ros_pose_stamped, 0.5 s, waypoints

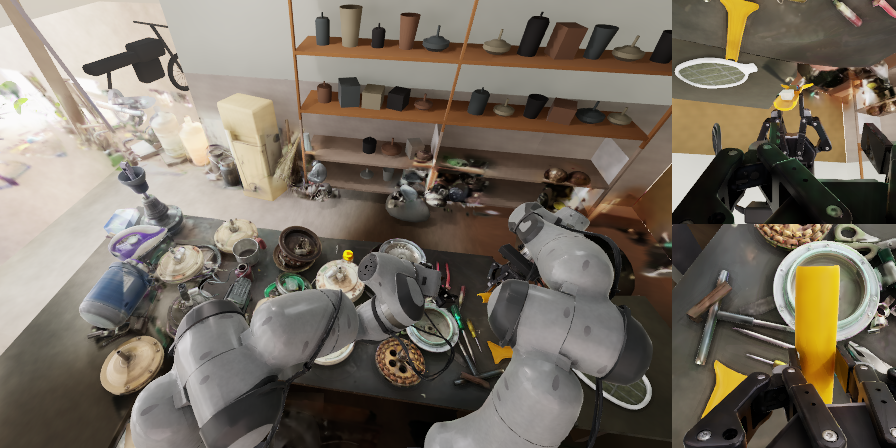R 457 -498 231, -23 46 -86, 89 46 0, 32. L 415 -318 329, 25 -75 -61, 95 31 0, 66. Camera -101 -4 1111, 71 2 -71, 3 -100 0
right_pose: {position: {x: 0.4573, y: -0.4979, z: 0.2312}, orientation: {x: -0.503, y: -0.823, z: -0.139, w: 0.226}}
right_gripper: {position: 0.0324}
left_pose: {position: {x: 0.4149, y: -0.3178, z: 0.3293}, orientation: {x: 0.526, y: 0.727, z: -0.257, w: 0.358}}
left_gripper: {position: 0.0658}

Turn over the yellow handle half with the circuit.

right_pose: {position: {x: 0.4476, y: -0.4835, z: 0.2439}, orientation: {x: -0.549, y: -0.785, z: -0.164, w: 0.234}}
right_gripper: {position: 0.0000}
left_pose: {position: {x: 0.4159, y: -0.3467, z: 0.3233}, orientation: {x: 0.532, y: 0.715, z: -0.270, w: 0.363}}
left_gripper: {position: 0.0656}
